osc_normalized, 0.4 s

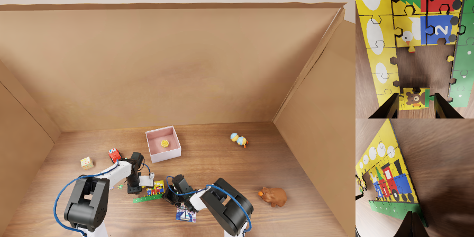R 259 32 14, 26 68 -68, -27 -63 -73, 2. L 295 175 24, -6 0 -100, -99 -10 5, 33. Camera -47 -32 909, 70 -3 -72, -6 -100 -1

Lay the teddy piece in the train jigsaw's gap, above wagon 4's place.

[0.000, 0.000, 0.000, 0.000, 0.000, 0.000, 0.94, -0.016, -0.021, -0.079, 0.038, -0.002, -0.002, 0.31]
